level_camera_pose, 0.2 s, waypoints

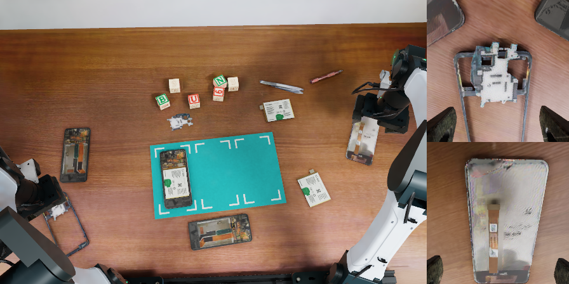R 428 845 370, 2 100 -3, 94 -3 -33, 84. L -382 851 155, 2 100 -1, 85 -1 52, 62. Camera 907, 1 94 35, 100 -1 0
R607711342502600497594497467084 L405713289502600499585499552062

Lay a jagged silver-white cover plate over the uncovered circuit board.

R609712345501600500594499467085
